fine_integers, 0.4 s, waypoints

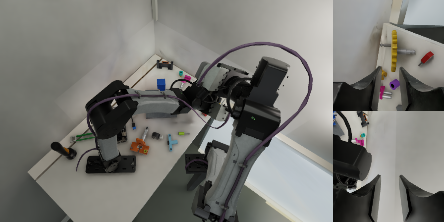R 184 -182 360, 84 40 -37, 52 -39 76, 30. L 246 -205 103, 31 -70 -64, -67 32 -67, 29. Camera -192 -8 837, 47 -2 -88, -2 -100 1
18362,-18240,35993,18318,15375,15618,2957,24564,-20478,10257,12521,-25178,13140,2868

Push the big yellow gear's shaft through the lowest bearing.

18371,-18244,36008,18317,15375,15618,3018,24698,-20621,10317,12494,-25241,13218,2848
